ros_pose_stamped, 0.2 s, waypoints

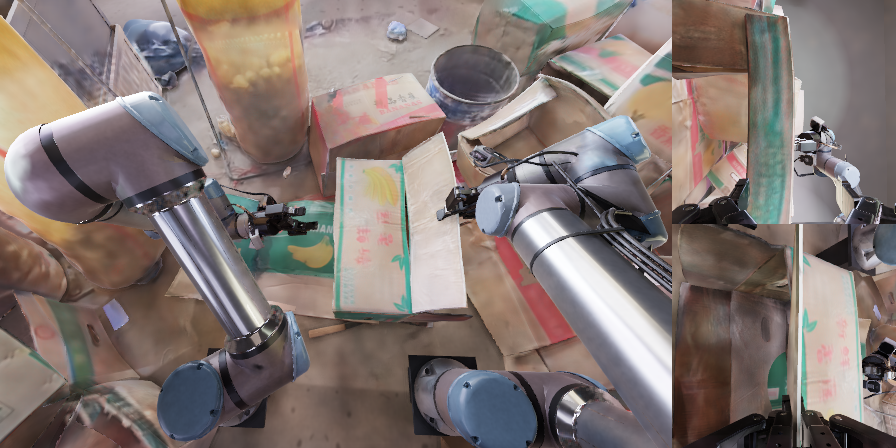R 374 -229 380, 1 58 -82, 3 82 58, 5. L 407 88 278, -2 -95 31, 2 31 95, 80. Camera 82 0 945, 42 3 -91, 3 -100 -1
right_pose: {position: {x: 0.3741, y: -0.2291, z: 0.3801}, orientation: {x: 0.016, y: 0.953, z: 0.302, w: 0.001}}
right_gripper: {position: 0.0052}
left_pose: {position: {x: 0.4066, y: 0.0876, z: 0.2780}, orientation: {x: 0.586, y: -0.002, z: -0.015, w: 0.810}}
left_gripper: {position: 0.0802}

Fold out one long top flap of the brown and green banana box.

right_pose: {position: {x: 0.3743, y: -0.2292, z: 0.3806}, orientation: {x: 0.016, y: 0.953, z: 0.302, w: 0.001}}
right_gripper: {position: 0.0000}
left_pose: {position: {x: 0.4015, y: 0.0737, z: 0.2683}, orientation: {x: 0.553, y: -0.001, z: -0.011, w: 0.833}}
left_gripper: {position: 0.0801}
